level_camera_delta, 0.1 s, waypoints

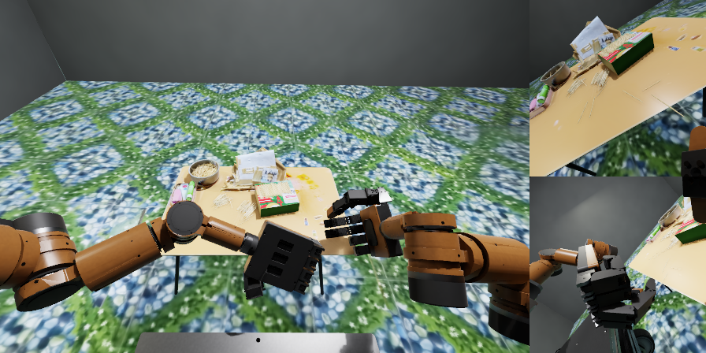R 190 565 466, -98 12 18, -11 -99 4, 25, tips -97 -80 143, -87 -103 147, -63 -118 143, -37 -90 43, -19 -109 35. L 62 633 366, -9 79 61, 97 -8 25, 25, tips -97 80 143, -88 102 141, -65 121 139, -37 90 42, -18 109 34. Base. Camera 660, 1 65 76, 100 -2 0

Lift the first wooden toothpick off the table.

R500500500500500500499t500500500i500500500r500500500l500500500 L503513502536517508498t500500500i500499499m500499499r500500500l500500500
